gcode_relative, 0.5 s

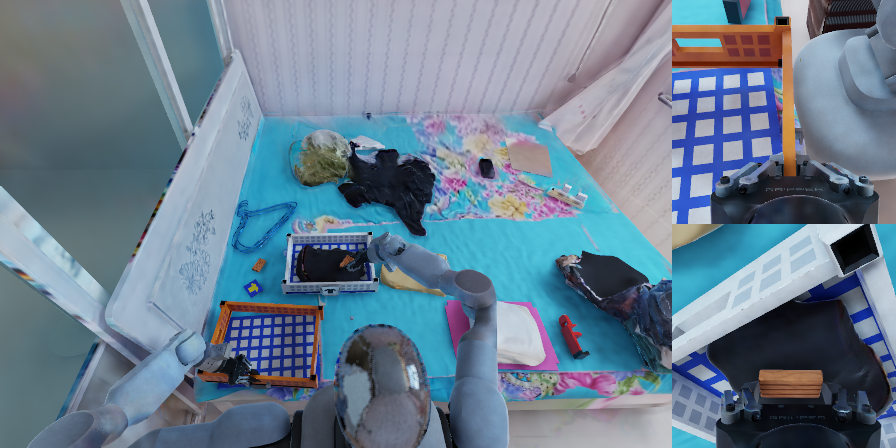R 710 6 72, 35 54 -77, -83 55 0, 66. L 237 320 77, -5 -55 -83, -100 8 0, 12. Camera -120 66 1236, 67 -1 -74, -2 -100 0

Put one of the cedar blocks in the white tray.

T1 G91 G1 X0.1 Y-0.2 Z-5.0 A0.0 B0.1 C0.4 S83.5
T2 G91 G1 X0.0 Y0.0 Z0.0 A0.0 B0.0 C0.0 S0.0
